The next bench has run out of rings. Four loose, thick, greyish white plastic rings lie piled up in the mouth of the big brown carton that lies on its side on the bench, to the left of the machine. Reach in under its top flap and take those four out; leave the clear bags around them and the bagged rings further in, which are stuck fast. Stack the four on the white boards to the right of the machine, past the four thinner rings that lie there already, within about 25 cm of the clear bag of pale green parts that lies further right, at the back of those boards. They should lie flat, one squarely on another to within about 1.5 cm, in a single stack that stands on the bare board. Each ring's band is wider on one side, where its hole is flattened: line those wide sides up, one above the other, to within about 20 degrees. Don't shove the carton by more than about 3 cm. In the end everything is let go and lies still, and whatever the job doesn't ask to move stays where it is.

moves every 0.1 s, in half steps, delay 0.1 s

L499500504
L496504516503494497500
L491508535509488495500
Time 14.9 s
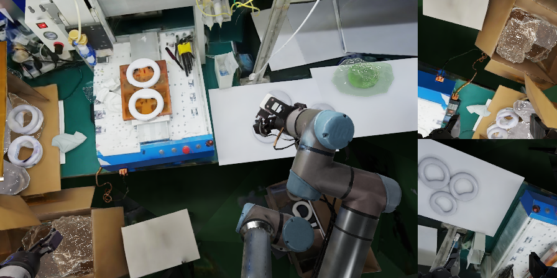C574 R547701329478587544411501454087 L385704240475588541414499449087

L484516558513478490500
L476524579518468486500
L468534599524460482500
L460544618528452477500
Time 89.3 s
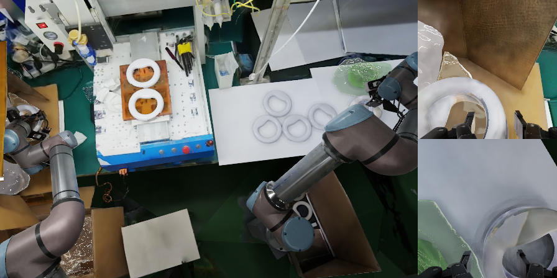C574 R689796386499600499458498409061 L305794367478575562593498535045

R500460500 L499504502498500499463
R500458500 L499504502500500500472
R500458500 L500504500500500500472
R502468501 L500504500500500500473
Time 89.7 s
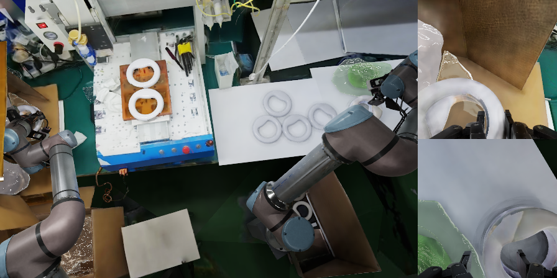C574 R689792386499600499458498409061 L305795367478576561593498536027

R502468501 L504496501502500501490
R502468501 L506490500506500502490
R502474501 L508486501507500503490
R500480500 L508480501509500504490
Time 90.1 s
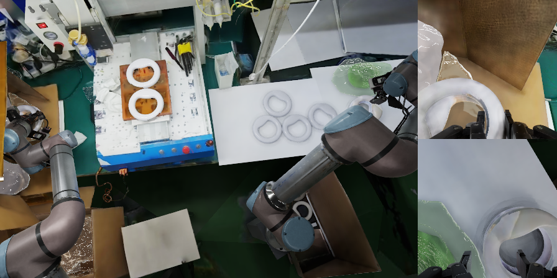C574 R689788386499600499458498409061 L305795367478575562593499535027

R500486500 L508478501509500504490
R500492500 L507476503511500504490
R500494500 L507476503509500504490
R502496501 L507476503509500504490
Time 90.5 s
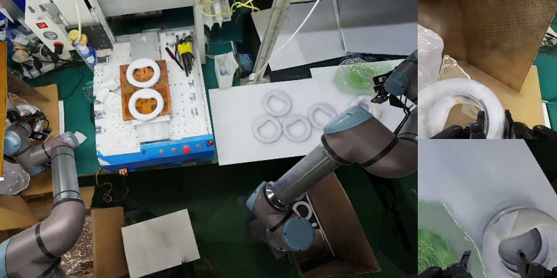C574 R689787385499600499458498409061 L306793367476573565593499535027

R502496501 L508478501507500503490
R502496501 L506478500507500503490
L506480500507500503490
L506482502507500503490
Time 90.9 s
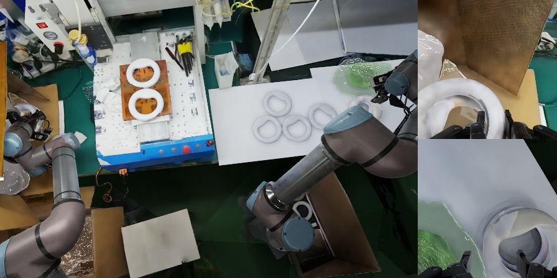C574 R689787386499600499458498409061 L307791368475570567594499535027

L506484502506500502490
L506484502506500502490
L504484501
L504486501
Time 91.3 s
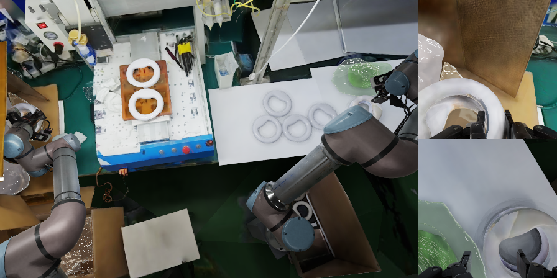C574 R689786386499600499458498409061 L307790368475568568594499535027

L504486501504500500490
L504486501
L504486501506500500490
L504486501
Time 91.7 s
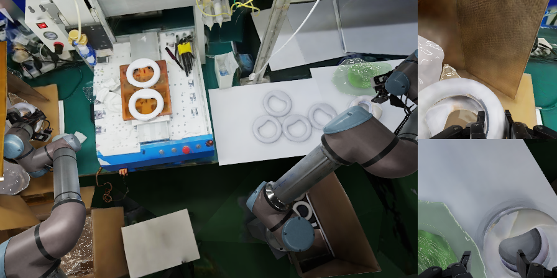C574 R689786386499600499458498409061 L308789368475568569594499535027

L504486501506500502490
L504486501
L504486501506500502490
L504486501
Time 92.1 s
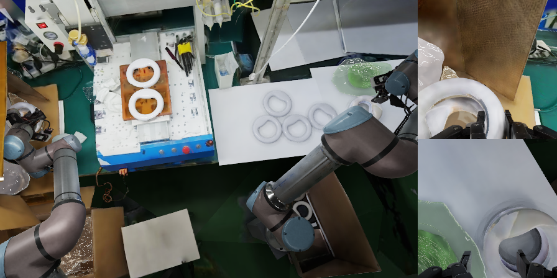C574 R689786386499600499458498409061 L308788368474566571594499535027

L502488501
L502490501
L502492501
L502492501
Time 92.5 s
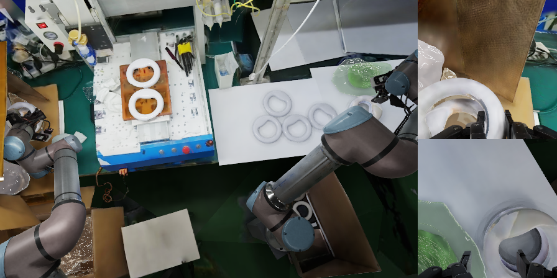C574 R689786386499600499458498409061 L308787368474565571594499535027

L502494501
L502496501
hold
hold
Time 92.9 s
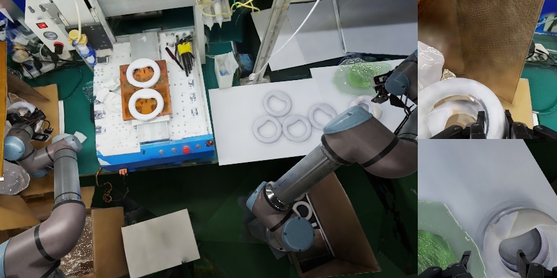C574 R689786386499600499458498409061 L308786368474565572594499535027

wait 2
R491492501
R470470501
R435436502500504500500
R389392499500508500500
R340352491500512500500
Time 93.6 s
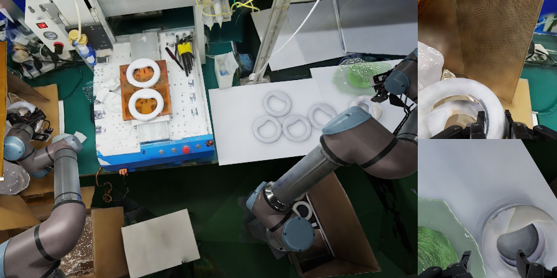C574 R686783386499600499458499409061 L309786368474565572594498535027

R295318475500514500500
R329350476500512500500
R298334457500512500500
R267322432500514500500
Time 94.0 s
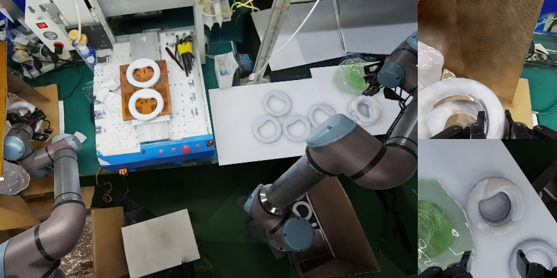C574 R666764384499600499453499412061 L309786368474565572594498535027

R307356439500512500500
R273342411500514500500
R330386429500512500500
R292370395500514500500
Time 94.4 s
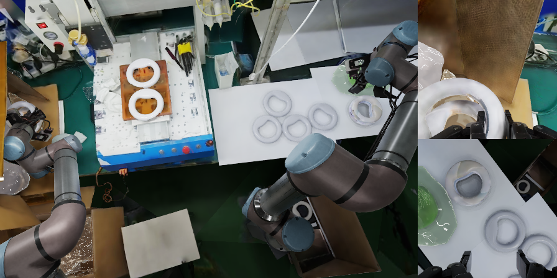C574 R641745377499600499448499414061 L308786368474565572594498535027

R340404416500512500500
R299388376500514500500
R346418401500510500500
R307406358500514500500
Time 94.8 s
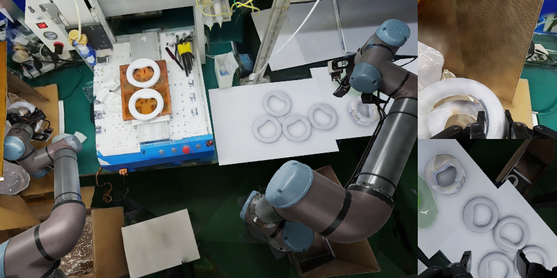C574 R619731365499600499444499417061 L308786368474565572594498535027

R282404316500516500500
R319424343500514500500
R305428307500516500500
R361454355500512500500
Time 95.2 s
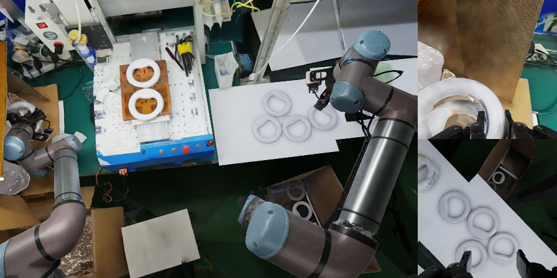C574 R596720347500600499439499421061 L309786368474565572594498535027

R348460322500514500500
R344468295500516500500
R375478331500512500500
R376488312500514500500
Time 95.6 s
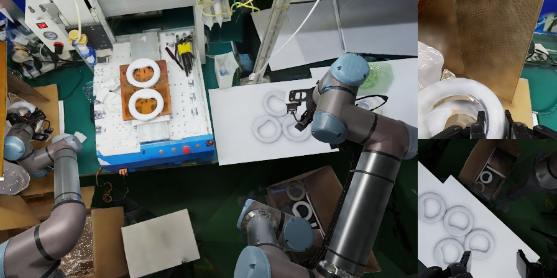C574 R577714327500600500434500425061 L309786368474565572594498535027

R386500307500514500500
R392508303500514500500
R406514313500514500500
R423518339500512500500
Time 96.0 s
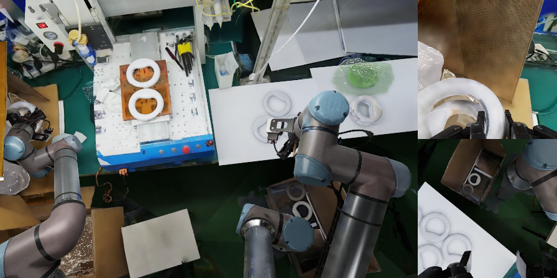C574 R565713307500600500431500428061 L308786368474565572594498535027

R447518378500508500500
R467514420
R481508454
R490504477
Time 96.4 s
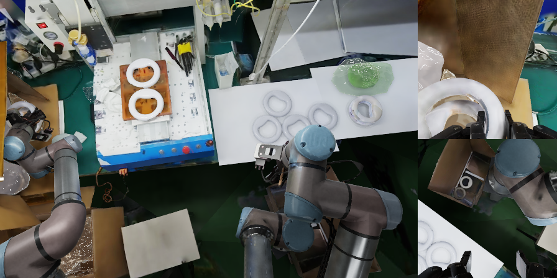C574 R556715288500600500427500431061 L308786368474565572594498535027

R494502487
R496502494
R498502495
hold
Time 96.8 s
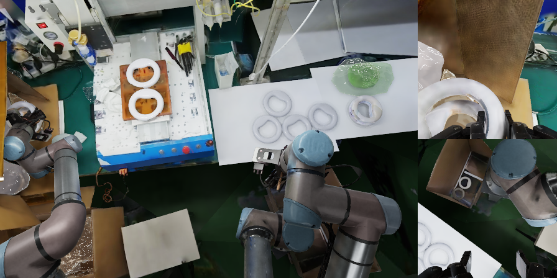C574 R555715286500600500427500431061 L308786368474565572594498535027

hold
L501498496
L509494488502502501490
L522486476504506500490
L537474461509510499490
L555460442513514499490
L573452423517516500490
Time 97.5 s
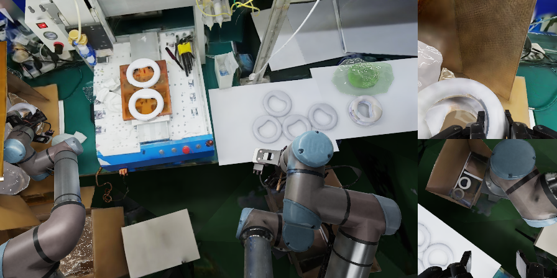C574 R555715286500600500427500431061 L311786365476564573594498533027

L593444401520520499490
L611436380523522501490
L629430357525526501490
L646424336527528502490
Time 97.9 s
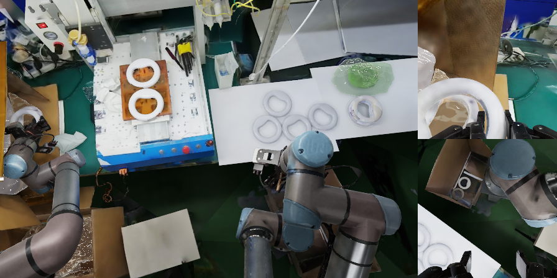C574 R555715286500600500427500431061 L321780355482558579596495526027

L660420316527530502490
L626436354521524502490
L637434341520524504490
L647434328522526504490
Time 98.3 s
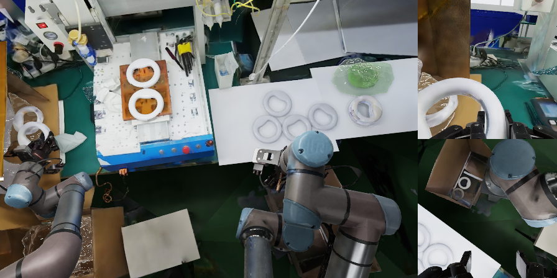C574 R555715286500600500427500431061 L338772335491549587599493514027

L667428305524528505490
L633442342520522504490
L642442330520522504490
L647442323519522505490
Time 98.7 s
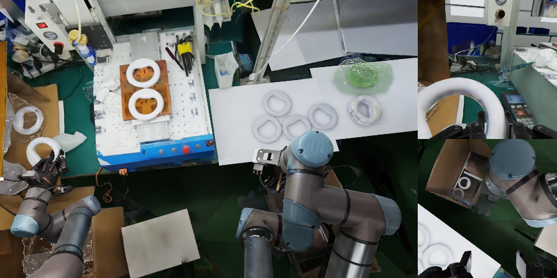C574 R555715286500600500427500431061 L356765315500541591600494503027

L658440311521524506490
L626452349517518507490
L625454351517518507490
L617458359515516506490
